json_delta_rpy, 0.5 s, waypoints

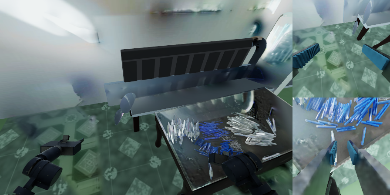R 460 -415 69, 34 -10 -93, -27 -96 0, 23. L 577 411 91, 74 0 -67, -1 -100 0, 92. Base. Camera 150 1 846, 73 -1 -68, 0 -100 2

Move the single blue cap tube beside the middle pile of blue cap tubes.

{"right": {"position": {"x": -34.3, "y": -65.1, "z": -4.8}, "rotation": {"roll": 1.2, "pitch": 3.5, "yaw": -9.2}}, "left": {"rotation": {"roll": 0.1, "pitch": 0.0, "yaw": 0.0}}, "base": {"forward": -0.1, "left": -0.1, "turn_left": 0.0}}
